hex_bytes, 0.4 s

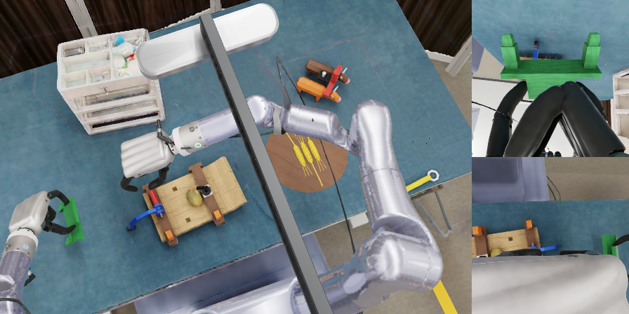R -198 1041 320, -6 84 -53, -95 -21 -22, 23, tips -13 98 111, -31 114 141, -31 74 86, -43 74 67, -58 71 57. L -383 1133 284, 74 64 20, -35 11 93, 55, tips 24 88 127, 45 130 145, 34 77 77, 47 83 63, 62 81 51. Camera 1262, 0 94 35, 100 0 0

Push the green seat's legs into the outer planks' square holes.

800800800800800800B4D8008008008008008008008008008008008008008008005E573797785A58E7DFE17800800800800800800800800800800800800800800800
